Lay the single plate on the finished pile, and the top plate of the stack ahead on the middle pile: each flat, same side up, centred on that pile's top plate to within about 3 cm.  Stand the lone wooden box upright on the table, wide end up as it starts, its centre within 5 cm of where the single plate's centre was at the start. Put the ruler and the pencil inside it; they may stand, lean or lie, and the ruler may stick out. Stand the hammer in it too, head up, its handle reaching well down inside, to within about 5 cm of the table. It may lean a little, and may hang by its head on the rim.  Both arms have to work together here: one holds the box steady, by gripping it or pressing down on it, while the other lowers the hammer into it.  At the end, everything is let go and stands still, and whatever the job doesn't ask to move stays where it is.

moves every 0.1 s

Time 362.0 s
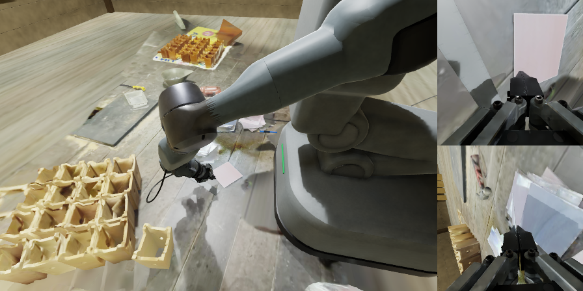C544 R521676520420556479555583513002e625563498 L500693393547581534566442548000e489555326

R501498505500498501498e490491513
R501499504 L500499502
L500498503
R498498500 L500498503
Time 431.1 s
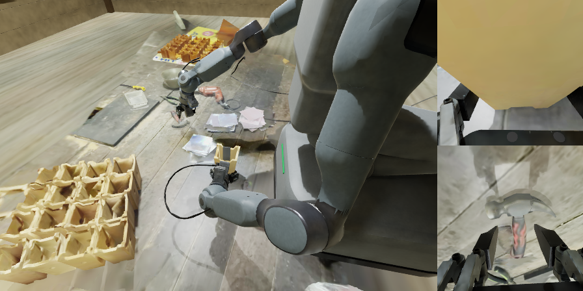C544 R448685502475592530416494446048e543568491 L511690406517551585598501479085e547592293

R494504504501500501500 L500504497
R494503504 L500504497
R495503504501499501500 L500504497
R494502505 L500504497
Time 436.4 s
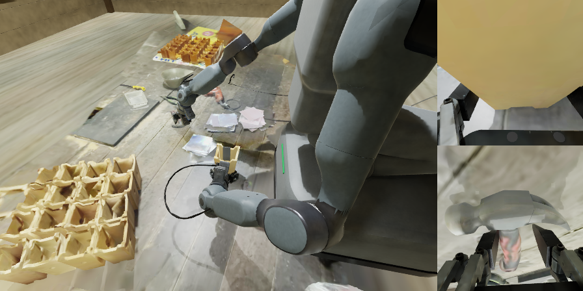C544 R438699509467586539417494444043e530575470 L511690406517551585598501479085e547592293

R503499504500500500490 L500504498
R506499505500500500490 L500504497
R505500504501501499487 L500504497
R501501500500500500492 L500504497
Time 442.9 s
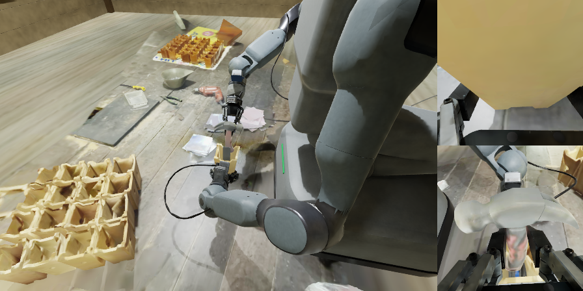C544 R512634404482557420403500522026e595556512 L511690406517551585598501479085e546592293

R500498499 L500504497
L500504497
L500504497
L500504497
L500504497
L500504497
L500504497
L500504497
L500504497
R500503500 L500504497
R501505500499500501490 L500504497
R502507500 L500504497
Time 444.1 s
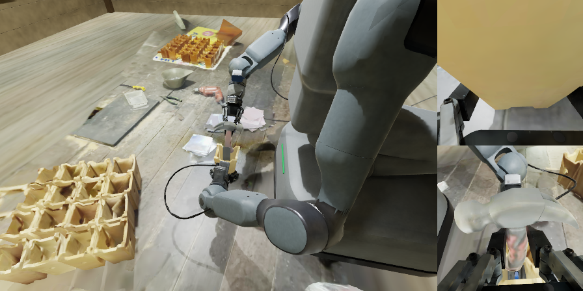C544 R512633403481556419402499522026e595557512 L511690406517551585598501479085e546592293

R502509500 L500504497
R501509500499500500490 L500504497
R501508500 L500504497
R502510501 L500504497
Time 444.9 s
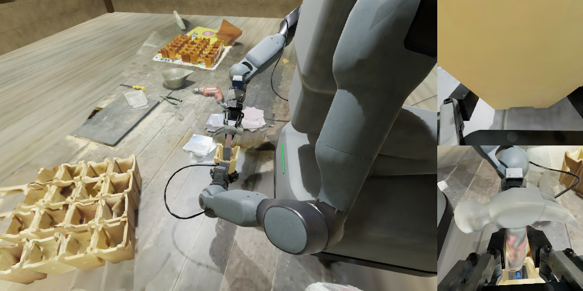C544 R513638403481554418402499522026e595559511 L511690406517551585598501479085e546592293

R503509501 L500504497
R501508500499501500490 L500504497
R501509500 L500504497
R502509500 L500504497
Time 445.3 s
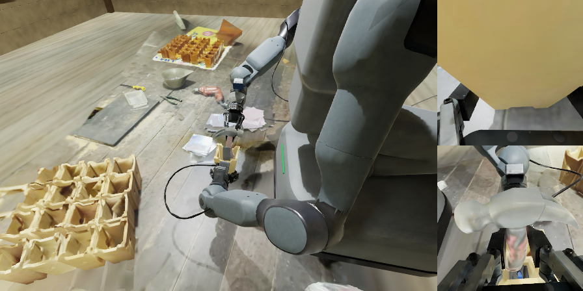C544 R514641403480552417403499523026e596561510 L511690406517551585598501479085e546592293

R501509500 L500504497
R501508500 L500504497
R501508500 L500504497
R501509500 L500504497
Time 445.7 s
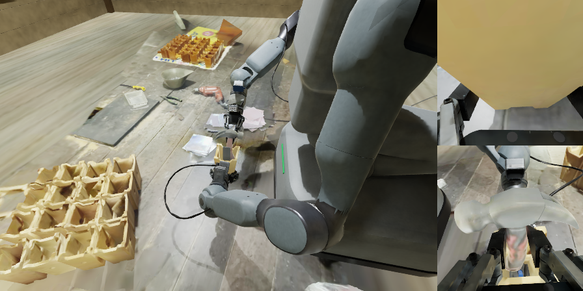C544 R514644403480552417403500523026e596562509 L511690406517551585598501479085e546592293

R500509500 L500504497
R500509501 L500504497
R501509501 L500504497
R501509500 L500504497
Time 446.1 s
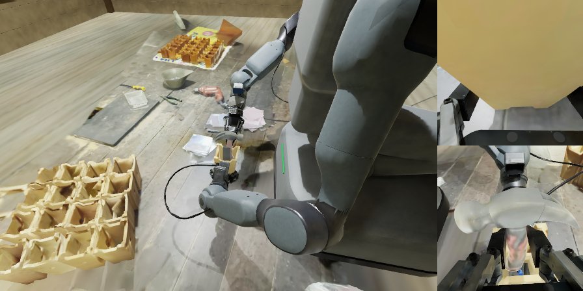C544 R514647403480552417403499523026e595563508 L511690406517551585598501479085e546592293

R501508500 L500504497
R501508500 L500504497
R501509500 L500504497
R501508500 L500504497
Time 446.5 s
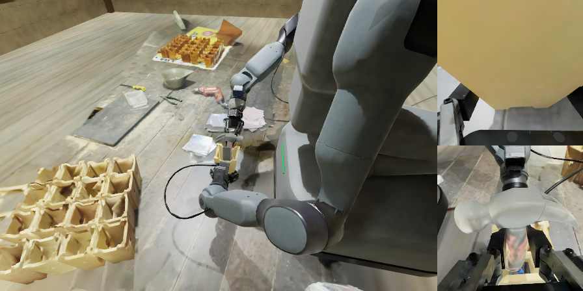C544 R514649403480552417403500523026e595565507 L511690406517551585598501479085e546592293

R500508500 L500504497
R498509501 L500504497
R498508502 L500504497
R497508502 L500504497
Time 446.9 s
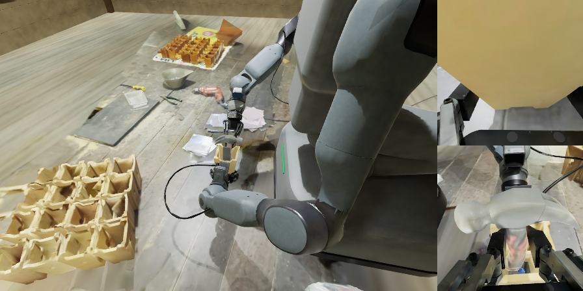C544 R513651403480552417403500523026e594566506 L511690406517551585598501479085e546592293

R498509502 L500504497
R498509503 L500504497
R498509503 L500504497
R498510503 L500504497
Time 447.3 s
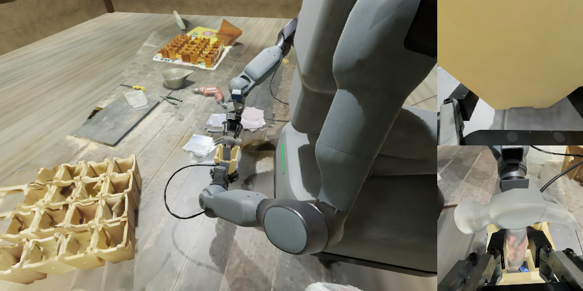C544 R513654403480552417403500523026e594568505 L511690406517550585598501479085e546592293

R499510502 L500504497
R500508500 L500504497
R500508500 L500504497
R500508501 L500504497
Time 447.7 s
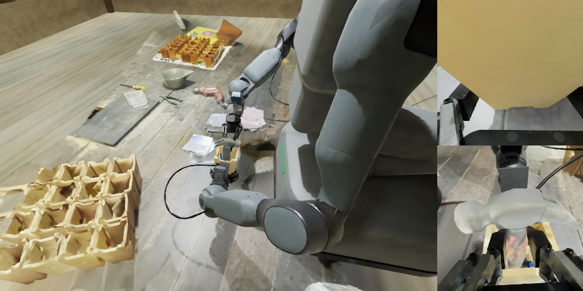C544 R512657404480552417403500523026e593569504 L511690406517550585598501479085e546592293

R500508500 L500504497
R500508500 L500504497
R500507500 L500504497
R500508500 L500504497
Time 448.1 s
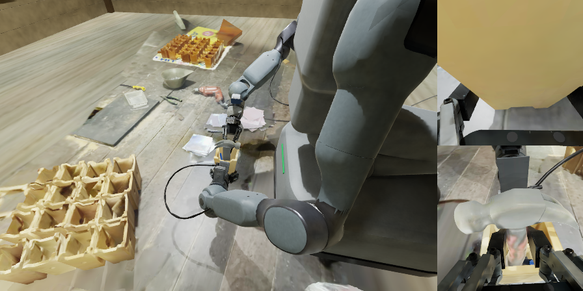C544 R512660404480552417403500523026e593571503 L511690406517550585598501479085e546592293

R500508500e501507494 L500504497
R501508500 L500504497
R500508501 L500504497
R500508501 L500504497
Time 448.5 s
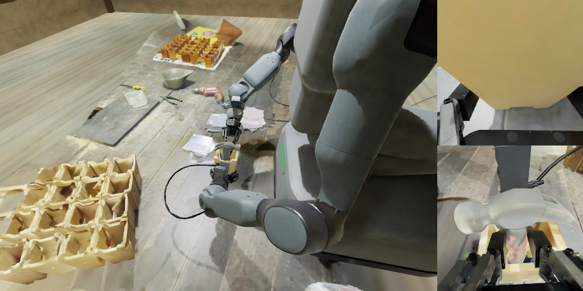C544 R512662404480552417403500523026e593573501 L511690406517550585598501479085e546592293

R500508500 L500504497
R500508500 L500504497
R501508500 L500504497
R500508500 L500504497
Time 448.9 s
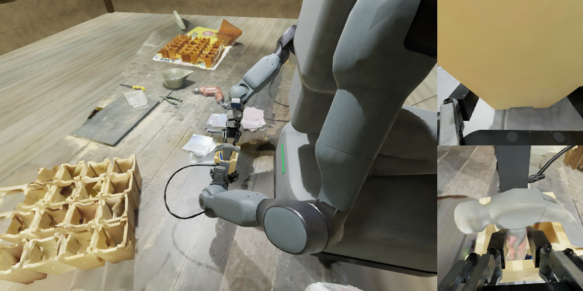C544 R512664404480552417403500523026e593574501 L511690406517550585598501479085e546592293

R500505500 L500504497
R501503500 L500504497
R502502500 L500504497
R502502500 L500504497
R502503500 L500504497
R502503500 L500504497
R502502500 L500504497
R502502500 L500504497
R502503500 L500504497
R502503500 L500504497
R502502500 L500504497
R502502500 L500504497
R502503500 L500504497
R502503500 L500504497
R502502500 L500504497
R502502500 L500504497
R502503500 L500504497
R502503500 L500504497
R502502500 L500504497
R502502500 L500504497
R502503500 L500504497
R502503500 L500504497
R502502500 L500504497
R502502500 L500504497
R502503500 L500504497
R502502500500499499514 L500504497
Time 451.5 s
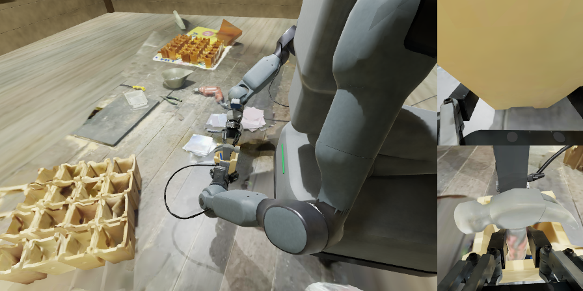C544 R512665404480552417403500523026e593574500 L511690406517550585598501479085e546592293

R502501500500499499512 L500504497
R502504502507500498510 L500504497
R504508503515500496500 L500504497
R506507503518499496500 L500504497
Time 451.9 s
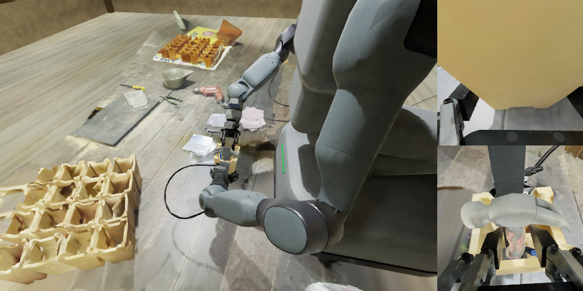C544 R511666405481563425403500524036e592573502 L511690406517550585598501479085e546592293

R506507503518499496500 L500504497
R507495509510499497500 L500504497
R509484516503499499500 L500503497
R506480526502500500520 L500503497
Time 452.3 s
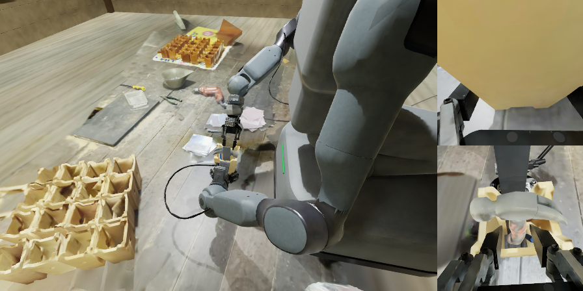C544 R513662409484572433403500523039e592567506 L511690406517550585598501479085e546592293

R507477524501500500520 L500503497
R507475524501500500533 L500503497499500500517
R507476524501500499524 L500503497499500500517
R504487514501499499515 L498495485499500500515
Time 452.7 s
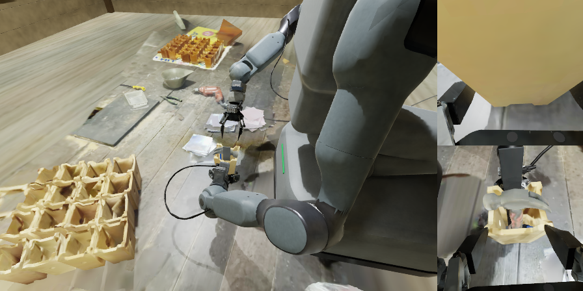C544 R515652418484572433403500523074e595557512 L511690404517551584598501479098e547592292

R502498505 L495486477500500500505
R501502501 L496488482
R501503502 L498488488
R501503502 L500487488
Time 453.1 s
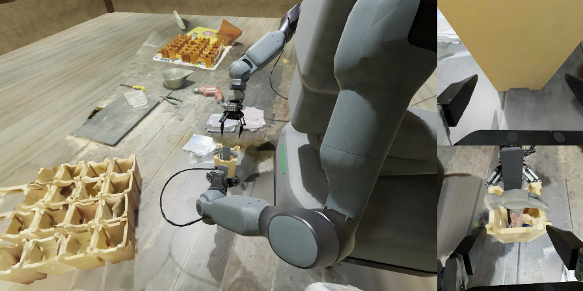C544 R516651418485572433402500522076e596556512 L510686397517552584598501479100e547588286

R501503502 L497489485
R501503502 L498490490
R501503502 L499491493
R501503502 L499493494
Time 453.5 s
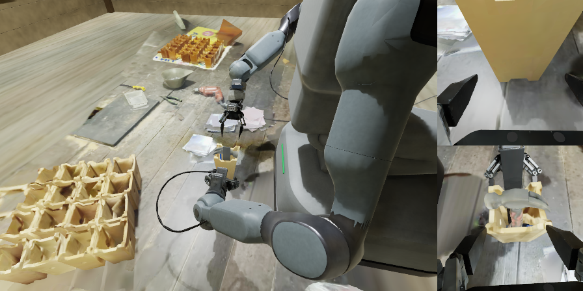C544 R516652418485572433402500522076e596556512 L508684392517552584598501479100e547586282

R501502502 L500493495
L500494496
L500494496
L500494496
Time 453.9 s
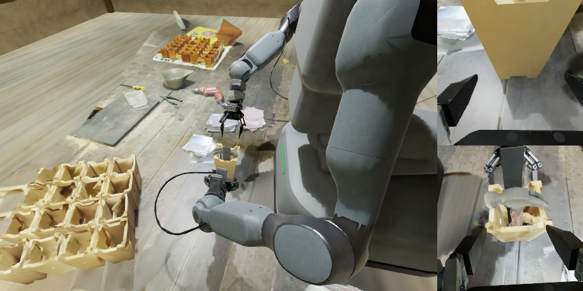C544 R516652419485573433402500522076e596556512 L508682389517552584598501479100e547585280

L500495497
L500496499
L501497501
L501497501
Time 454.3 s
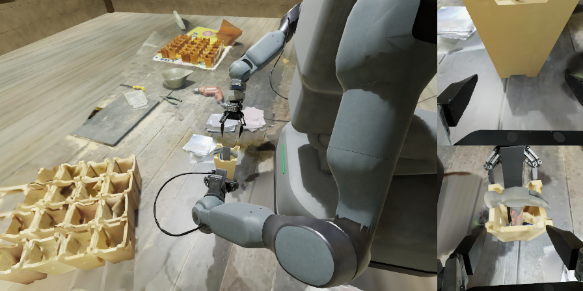C544 R516652419485573433402500522076e596556512 L508682389517552584598501479100e548584280

L501497501
L500498501
L500498501
L501498501
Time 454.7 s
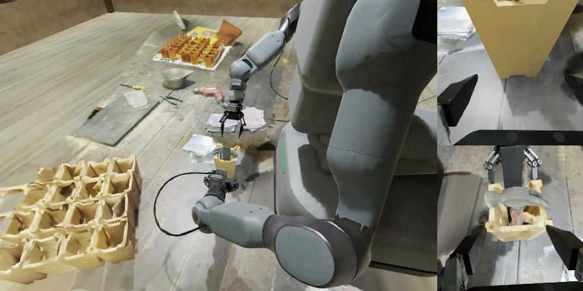C544 R516652419485573433402500522076e596556512 L508681389517552584598501479100e548584280

L500498501
L500498501
L500498501
L500498501
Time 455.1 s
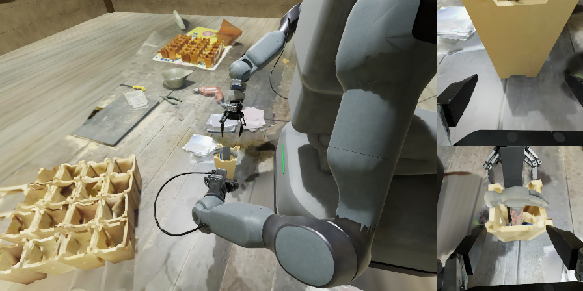C544 R516652419485573433402500522076e596556512 L508681389517552584598501479100e548584280

L500498501
hold
hold
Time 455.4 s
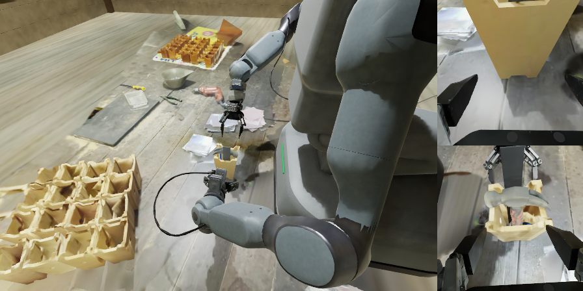C544 R516652419485573433402500522076e596556512 L508681389517552584598501479100e548584280

hold
hold
hold
hold
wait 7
done
